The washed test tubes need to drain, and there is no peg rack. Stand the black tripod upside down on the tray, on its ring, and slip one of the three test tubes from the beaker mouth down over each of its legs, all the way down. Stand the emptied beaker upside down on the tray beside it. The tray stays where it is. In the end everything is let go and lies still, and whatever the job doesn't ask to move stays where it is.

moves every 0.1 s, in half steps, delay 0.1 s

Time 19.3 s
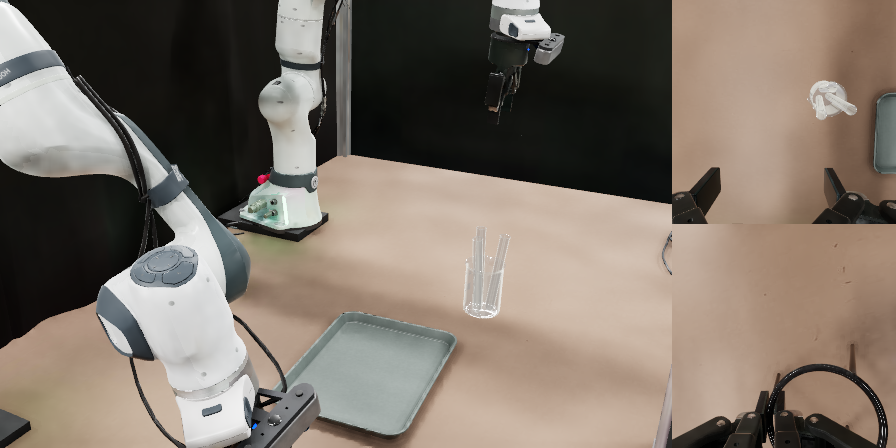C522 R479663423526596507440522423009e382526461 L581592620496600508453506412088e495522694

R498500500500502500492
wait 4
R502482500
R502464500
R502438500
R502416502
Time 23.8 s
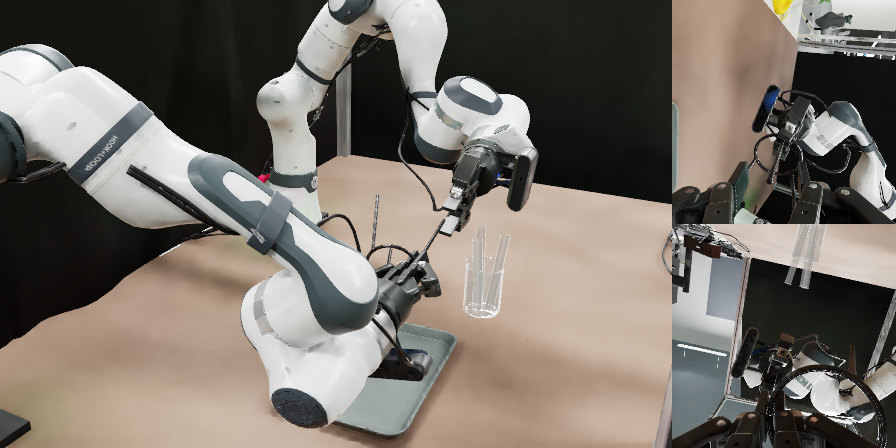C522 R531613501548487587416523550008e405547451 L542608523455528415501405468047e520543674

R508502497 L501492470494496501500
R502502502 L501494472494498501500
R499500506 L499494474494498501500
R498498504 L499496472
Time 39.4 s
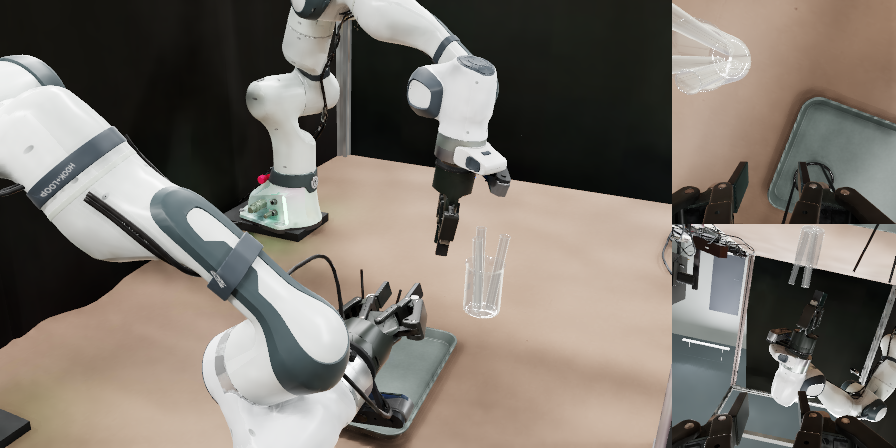C522 R522616482547484587416523550044e401548443 L551642577490599504492503400047e500533671

L569478573495506489500
L563480567495506489500
L556482560495506489500
L547484549495506491500
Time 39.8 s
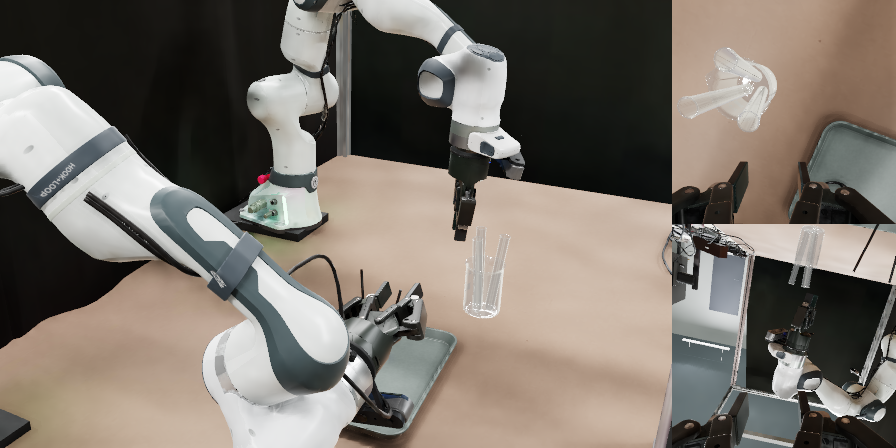C522 R522616482547484587416523550044e401548443 L561639587495600502492502400047e499529676

L531488531497506494500
L526490525497508494500
L524492521499508494500
L526492521498508496500
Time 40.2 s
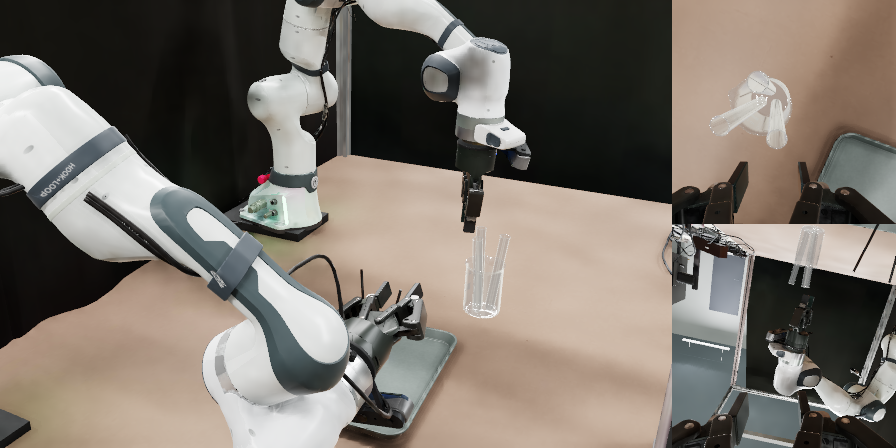C522 R522616482547484587416523550044e401548443 L564638591497600501492501400047e498528679

L526492521498506496500
L526490519496506496500
L524490517496506496500
L522490516498506496500
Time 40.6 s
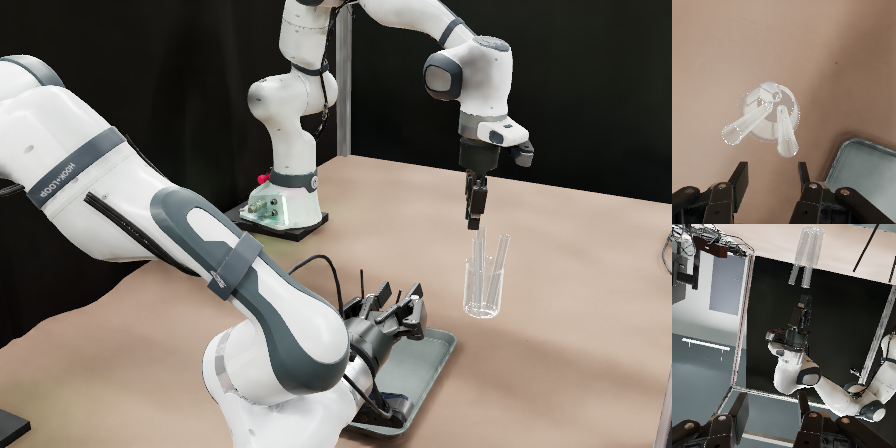C522 R522616482547484587416523550044e401548443 L567638594498600501492501400047e498527681

L520490516498506496500
L517492512498506496500
L513492507498506496500
L512494505498506498500
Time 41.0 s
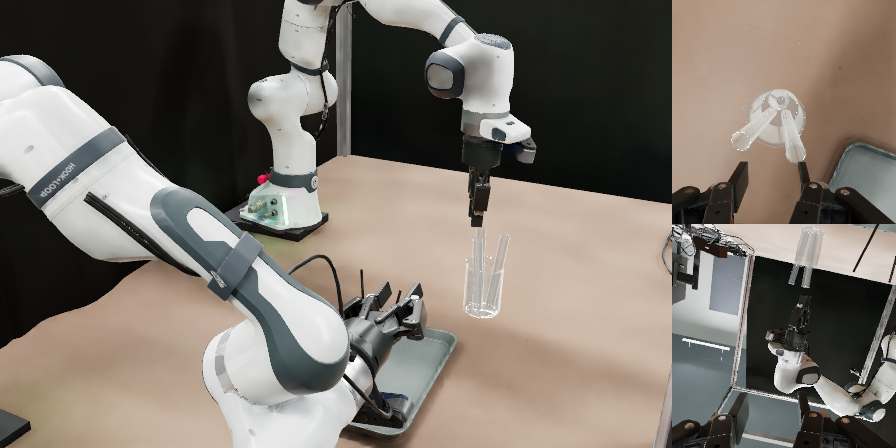C522 R522616482547484587416523550044e401548443 L569637596499600501493501400047e498527681

L510494503498506498500
L510494503498506498500
L510494503498506498500
L508496503498506498500
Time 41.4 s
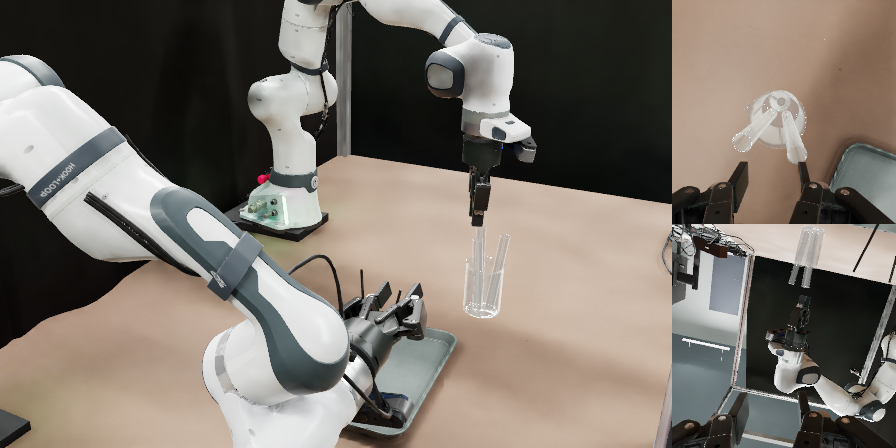C522 R522616482547484587416523550044e401548443 L569637596499600500491500400047e498526682

L504496502
hold
hold
hold
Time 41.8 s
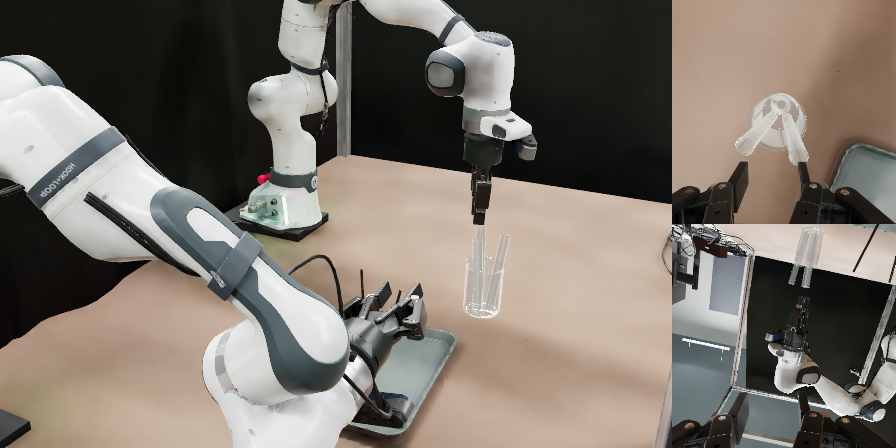C522 R522616482547484587416523550044e401548443 L570636596500600500490500401047e498526682

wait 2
L507514513496510500500
L515526530492520499500
L520536542488526499500
L519542552484528498500
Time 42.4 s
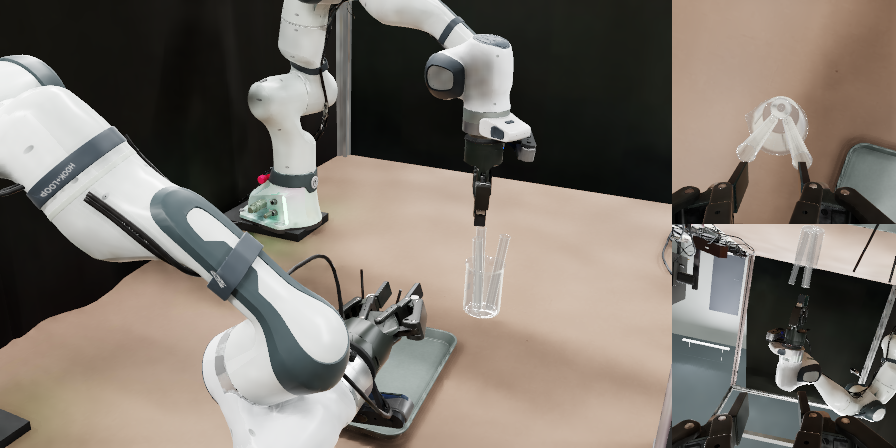C522 R522616482547484587416523550044e401548443 L572639599502600498481498402047e498526683

L510548539486524501500
L500548522488516503500
L491538505489508505500
L489534491491504507500
